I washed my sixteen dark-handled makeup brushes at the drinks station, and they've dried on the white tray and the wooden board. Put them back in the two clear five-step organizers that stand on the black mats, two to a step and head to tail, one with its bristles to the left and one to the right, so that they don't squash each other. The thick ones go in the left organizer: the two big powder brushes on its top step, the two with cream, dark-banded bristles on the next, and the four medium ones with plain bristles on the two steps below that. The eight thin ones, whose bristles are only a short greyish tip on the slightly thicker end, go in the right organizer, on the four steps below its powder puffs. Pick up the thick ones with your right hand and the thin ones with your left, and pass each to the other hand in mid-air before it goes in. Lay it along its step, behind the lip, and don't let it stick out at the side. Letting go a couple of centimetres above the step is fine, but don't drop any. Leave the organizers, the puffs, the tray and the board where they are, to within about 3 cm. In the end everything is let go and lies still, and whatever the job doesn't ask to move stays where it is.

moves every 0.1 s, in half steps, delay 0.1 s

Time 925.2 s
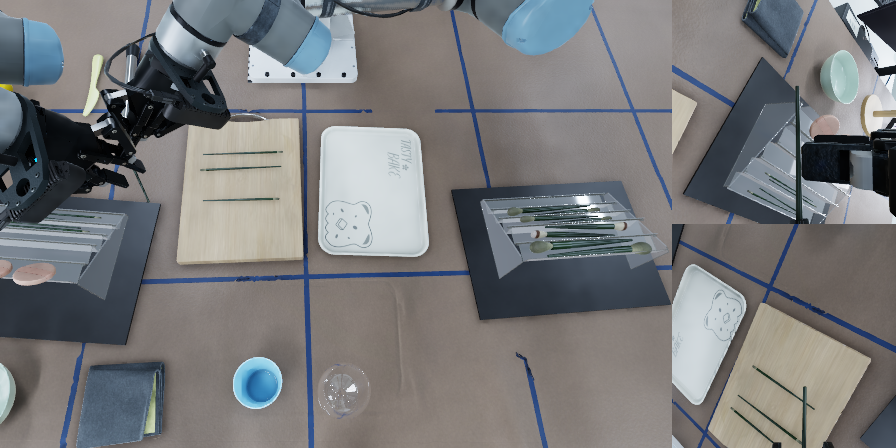C565 R436638330538590523423544454031 L430641342440572465438431463004

L502498496
hold
hold
hold
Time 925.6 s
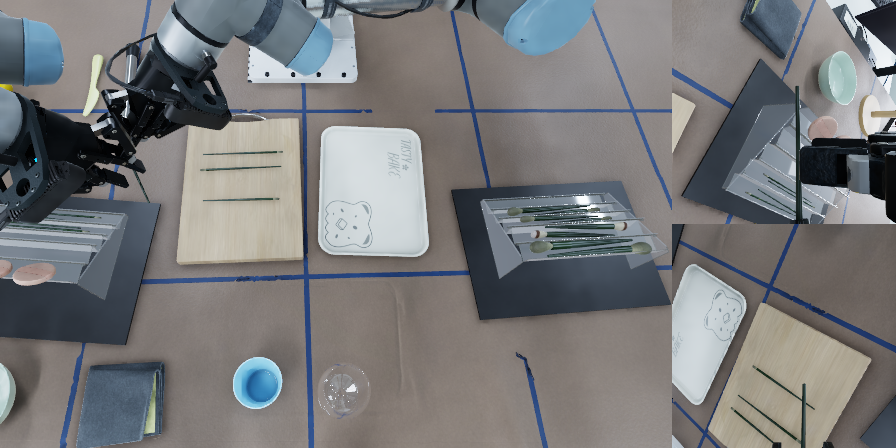C565 R436638330538590523423544454031 L431640342440572465438430463004

hold
hold
R502506502500500500488
R504512506500500500488
R504512506500500500488
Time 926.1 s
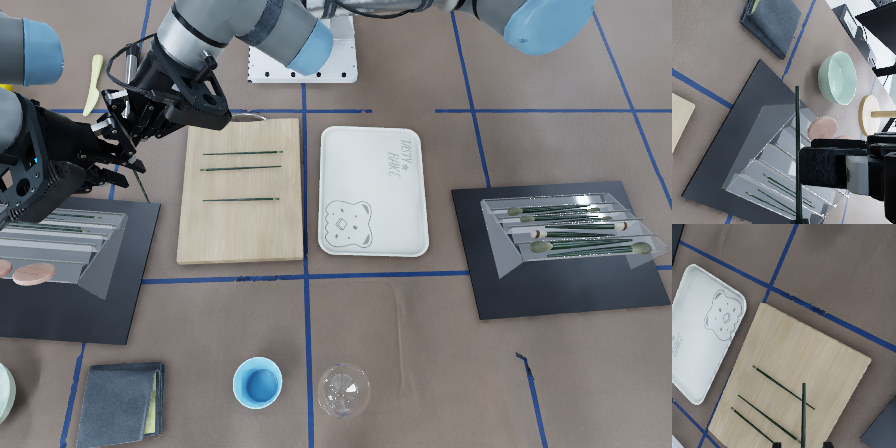C565 R436638331538590523423544454031 L431640342440572465438430463004

R502516506
R502518506500502502495
R500516506
R500512504
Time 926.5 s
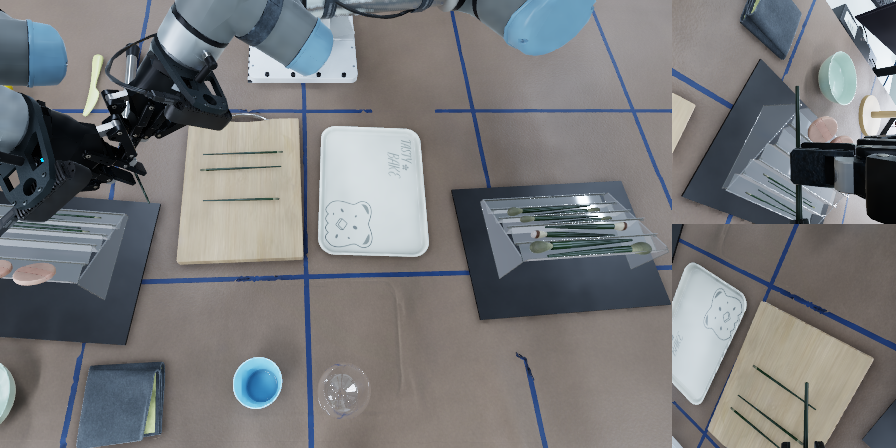C565 R437640331538590523423544454019 L431640342440572465438430463004

R500508502500500500480
R500506500500500500480
R500504500500500500480
hold
